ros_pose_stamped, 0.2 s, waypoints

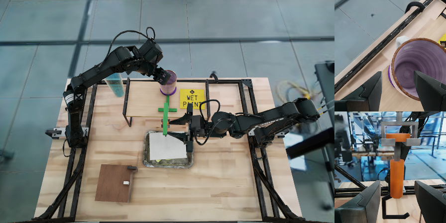R -39 -10 330, 5 100 -1, 100 -5 1, 36. L 250 39 280, 41 -42 -81, -69 -72 3, 34. Camera -300 -7 1038, 42 1 -91, 0 -100 -1
right_pose: {position: {x: -0.0394, y: -0.0100, z: 0.3297}, orientation: {x: -0.515, y: -0.491, z: -0.512, w: 0.481}}
right_gripper: {position: 0.0357}
left_pose: {position: {x: 0.2497, y: 0.0389, z: 0.2801}, orientation: {x: 0.885, y: -0.349, z: 0.280, w: 0.129}}
left_gripper: {position: 0.0339}

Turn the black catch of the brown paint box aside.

right_pose: {position: {x: -0.0403, y: -0.0179, z: 0.3288}, orientation: {x: -0.516, y: -0.491, z: -0.512, w: 0.480}}
right_gripper: {position: 0.0364}
left_pose: {position: {x: 0.2497, y: 0.0389, z: 0.2802}, orientation: {x: 0.885, y: -0.350, z: 0.280, w: 0.129}}
left_gripper: {position: 0.0352}
